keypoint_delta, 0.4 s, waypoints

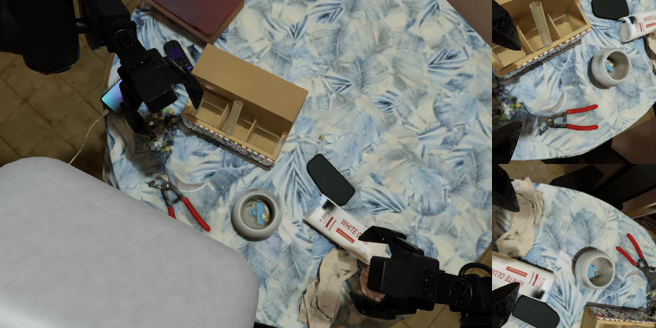R 201 734 -58, -41 91 9, 21 0 98, 92. L -141 741 220, 22 91 -35, -84 0 -54, 92. Camera 917, 0 98 18, 100 0 0

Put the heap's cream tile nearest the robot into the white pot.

R500500500501500505499500496 L487498514503499499502498500
